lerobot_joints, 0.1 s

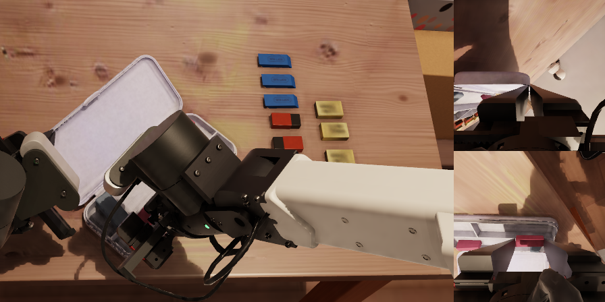R joints 50 96 49 -17 2 1, 230 -21 42, 28 33 -90, -76 65 0, 44. L joints -44 92 21 43 -22 34, 311 98 74, 84 -28 -46, 53 57 63, 2. Camera -22 4 696, 45 -16 -88, -6 -99 15
{"right_j1.pos": 50.5, "right_j2.pos": 96.0, "right_j3.pos": 49.1, "right_j4.pos": -16.8, "right_j5.pos": 1.5, "right_j6.pos": 0.7, "right_grip.pos": 50, "left_j1.pos": -44.1, "left_j2.pos": 92.2, "left_j3.pos": 21.3, "left_j4.pos": 42.6, "left_j5.pos": -22.4, "left_j6.pos": 33.7, "left_grip.pos": 2}

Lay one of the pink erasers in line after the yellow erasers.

{"right_j1.pos": 50.6, "right_j2.pos": 95.2, "right_j3.pos": 49.8, "right_j4.pos": -19.1, "right_j5.pos": 1.7, "right_j6.pos": 1.2, "right_grip.pos": 41, "left_j1.pos": -44.1, "left_j2.pos": 92.2, "left_j3.pos": 21.3, "left_j4.pos": 42.6, "left_j5.pos": -22.4, "left_j6.pos": 33.7, "left_grip.pos": 0}
